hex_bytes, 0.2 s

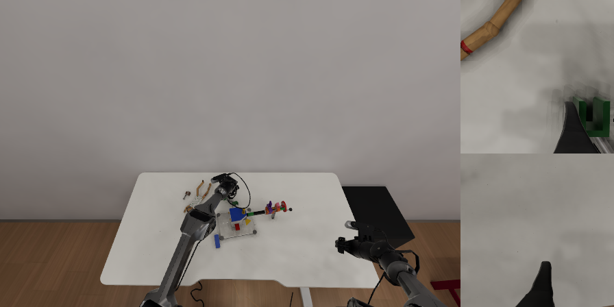R 437 835 266, 1 91 41, 98 7 -18, 66. L -45 994 582, -11 96 27, 92 0 40, 33. Camera 1019, -1 75 67, 100 2 0

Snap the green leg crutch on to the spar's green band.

80080080080080080053B8007FD80D7FC80D80AC49
